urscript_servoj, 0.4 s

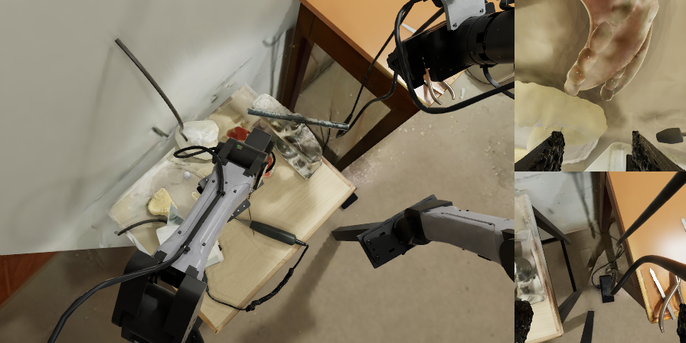R joints -13 77 100 -83 -5 -12, 282 -354 313, 49 -1 -87, 1 -100 2, 94. L joints -53 130 100 -77 -15 24, 254 52 25, 3 40 -92, -98 -16 -11, 46. Camera 145 2 775, 17 -9 -98, -46 -89 0
servoj([-0.2242, 1.3512, 1.7399, -1.4519, -0.0925, -0.2138]) # right
rq_move(0) # right
servoj([-0.9218, 2.2716, 1.7448, -1.3525, -0.2673, 0.4118]) # left
rq_move(131) # left

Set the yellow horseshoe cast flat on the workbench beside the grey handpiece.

servoj([-0.9102, 2.2763, 1.7467, -1.3130, -0.2619, 0.3989]) # left
rq_move(132) # left
